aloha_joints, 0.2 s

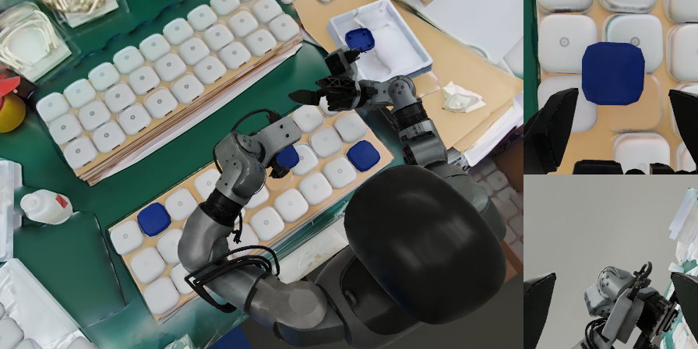R joints -51 -25 -13 33 77 72 60, 330 -63 197, 28 84 46, 38 34 -86, 81. L joints -78 46 -48 -13 -20 67 -68, 276 26 80, -2 -50 -87, -100 -1 3, 68. Camera 97 150 758, 23 -11 -97, -48 -88 -1
[-1.363, 0.802, -0.841, -0.222, -0.351, 1.175, -1.190, 0.83, -0.895, -0.443, -0.226, 0.580, 1.337, 1.260, 1.042, 0.99]

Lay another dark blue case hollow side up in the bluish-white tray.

[-1.362, 0.806, -0.829, -0.219, -0.344, 1.172, -1.176, 0.86, -0.895, -0.443, -0.226, 0.580, 1.337, 1.260, 1.042, 1.00]
